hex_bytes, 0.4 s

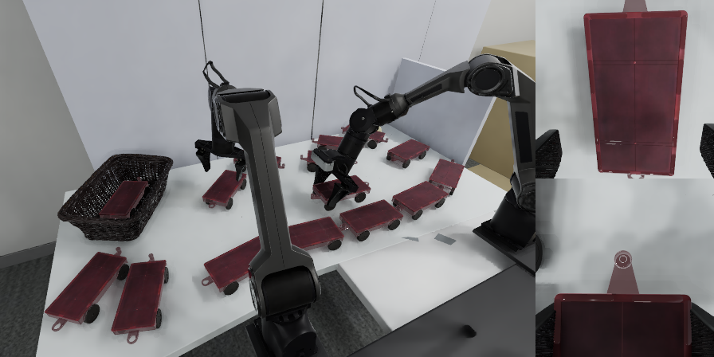R 157 515 642, -39 90 -18, -37 2 93, 74. L -129 474 697, -8 100 5, 93 10 -34, 94. Camera 569, 0 58 81, 100 0 0

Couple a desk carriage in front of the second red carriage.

7C780188580080080060C8048048018008008000E4
